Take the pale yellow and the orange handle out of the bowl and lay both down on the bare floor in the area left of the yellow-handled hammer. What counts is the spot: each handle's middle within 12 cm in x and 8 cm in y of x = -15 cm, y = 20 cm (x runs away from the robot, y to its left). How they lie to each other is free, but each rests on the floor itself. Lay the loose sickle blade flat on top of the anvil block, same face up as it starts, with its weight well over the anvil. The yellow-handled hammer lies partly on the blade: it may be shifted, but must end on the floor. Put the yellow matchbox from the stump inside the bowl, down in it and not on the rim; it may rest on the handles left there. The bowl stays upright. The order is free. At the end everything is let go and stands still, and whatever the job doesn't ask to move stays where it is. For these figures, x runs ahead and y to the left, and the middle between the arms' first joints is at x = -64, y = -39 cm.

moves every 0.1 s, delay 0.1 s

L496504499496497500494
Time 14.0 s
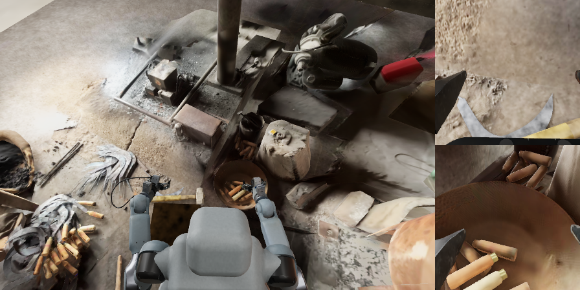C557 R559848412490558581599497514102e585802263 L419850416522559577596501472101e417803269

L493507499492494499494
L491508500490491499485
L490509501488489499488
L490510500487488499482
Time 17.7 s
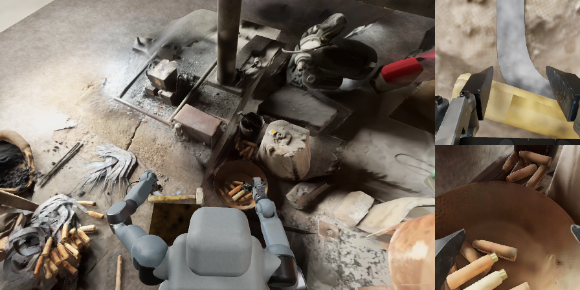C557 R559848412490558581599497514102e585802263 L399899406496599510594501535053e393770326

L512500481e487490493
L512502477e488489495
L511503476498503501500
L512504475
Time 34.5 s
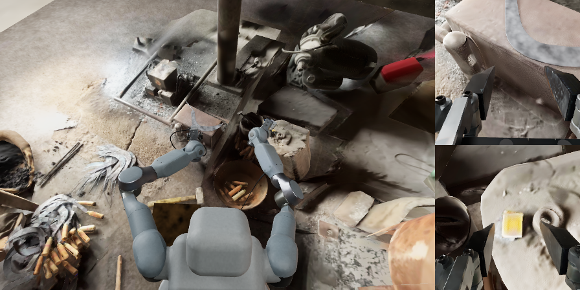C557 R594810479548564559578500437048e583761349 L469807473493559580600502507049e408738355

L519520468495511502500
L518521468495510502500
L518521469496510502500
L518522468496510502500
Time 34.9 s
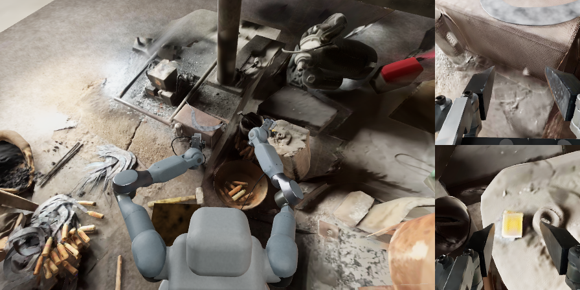C557 R594810479548564559578500437048e583761349 L475813462503563577600504492049e403739352

L518523468495510502500e492510492
L518522468495510502500e493511492
L518520469496509501500
L518519469496509501500
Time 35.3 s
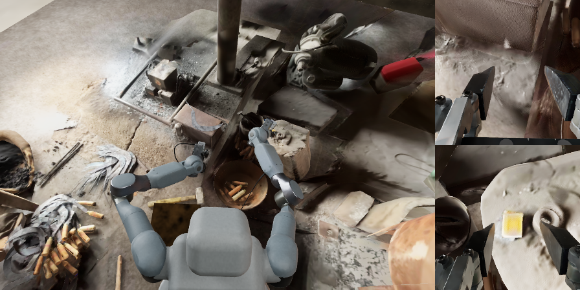C557 R594810479548564559578500437048e583761349 L482821450512568573598506479049e400742349

L517521468495509502500
L516522468495510502500
L517521468496510502500
L516522468496509502500e497510495
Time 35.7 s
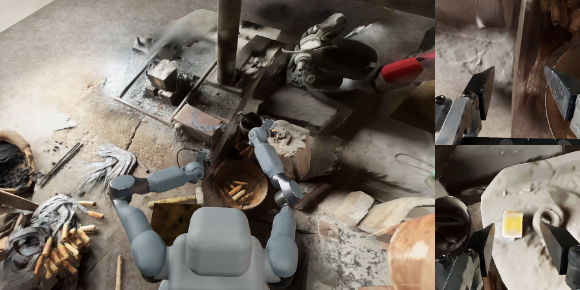C557 R594810479548564559578500437048e583761349 L489827439519571567594506466049e399743348

L518522467495510502500e498511495
L517521468495509501500
L516518470496509501500
L516520468496510502500
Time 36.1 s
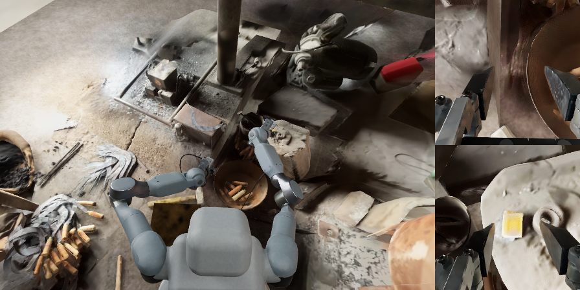C557 R594810479548564559578500437048e583761349 L495835427526575560589506454049e399746347

L516522468496510502500
L517521468496509502500
L518522467495510502500
L519521467495510502500
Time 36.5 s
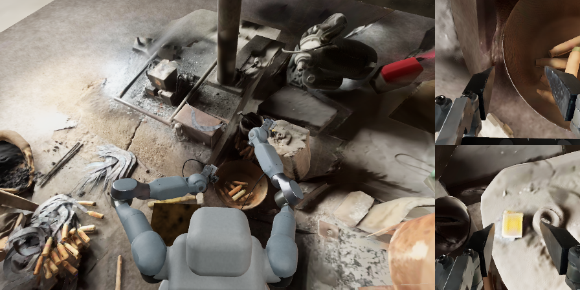C557 R594810479548564559578500437048e583761349 L502842416532579553582505443049e400747347

L517521469496510502500
L520522471495511502500
L520524472495511503500
L519523476496510503500
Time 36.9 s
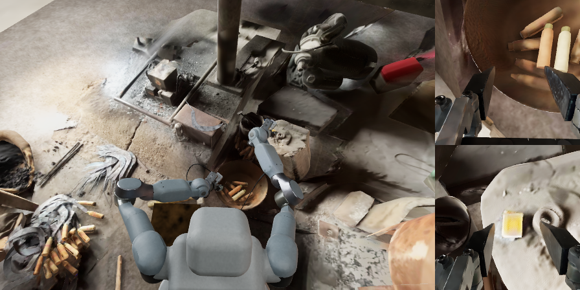C557 R594810479548564559578500437048e583761349 L510850404537582543573503431049e403749349

L520526480496507502500
L523527485497505501500
L524527487498504501500
L523526492498504501493
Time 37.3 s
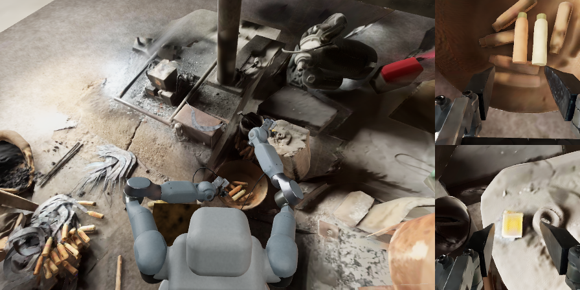C557 R594810479548564559578500437048e583761349 L519858397539585536566501425049e411753352

L522524496499503501493e527508510
L517521500499502502494e525505509
L513518499499502502500
L507512500
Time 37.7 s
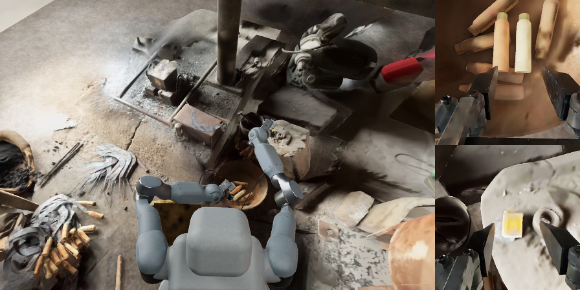C557 R594810479548564559578500437048e583761349 L529866395540585533562500422043e421756355

L505511498499501501500
L506510499
L505509499500502501500
L504508498
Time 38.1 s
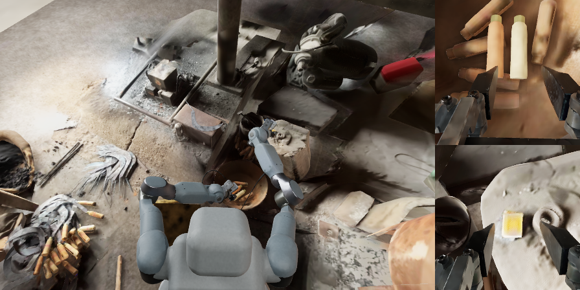C557 R594810479548564559578500437048e583761349 L532869395540586532561500421043e425758355

L503508498
L504508498499501501500
L504508499e509499503
L502506499
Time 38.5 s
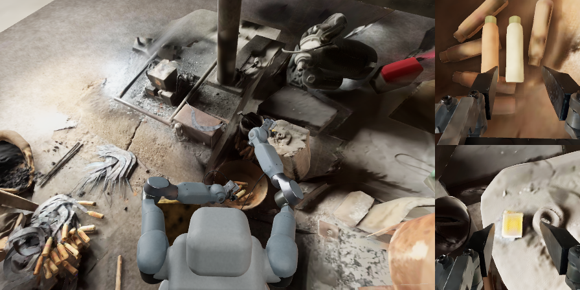C557 R594810479548564559578500437048e583761349 L535871395540586531560500420043e428759355

L500504499
L498502500
L498502499
L498502499
L498502499
hold
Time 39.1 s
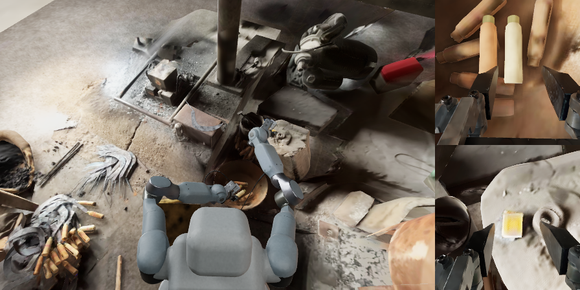C557 R594810479548564559578500437048e583761349 L535872395540586530560500420043e430759356

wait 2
L503514503498501502494
L505528507497500504494
L506536509496499506493
L504538509496499506500
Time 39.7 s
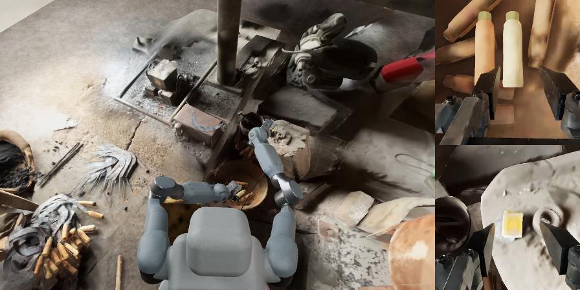C557 R594810479548564559578500437048e583761349 L537879396537589527559500420038e436761356

L502524508498500504500
L498516507
L500513505499499501500
L503515503
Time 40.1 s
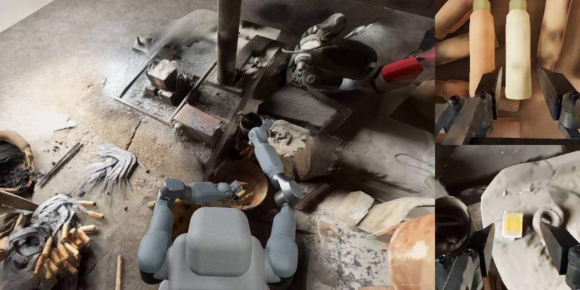C557 R594810479548564559578500437048e583761349 L538888399533591525560500420035e445765355

L504514503
L503514504
L503513503e510512492
L502509502500500501465e505510494
